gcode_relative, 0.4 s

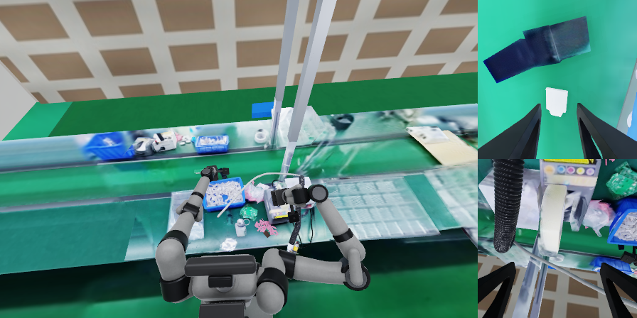R 340 -270 312, 51 -7 -86, -9 99 -13, 89. L 649 105 31, 27 -6 -96, -96 -6 -27, 38. Camera -117 -59 1160, 63 0 -78, -4 -100 -3

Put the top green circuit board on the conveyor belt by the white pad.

T1 G91 G1 X0.0 Y0.0 Z0.0 A0.0 B0.0 C0.0 S89.3
T2 G91 G1 X-18.2 Y-52.2 Z60.4 A-0.8 B2.0 C-11.9 S68.4
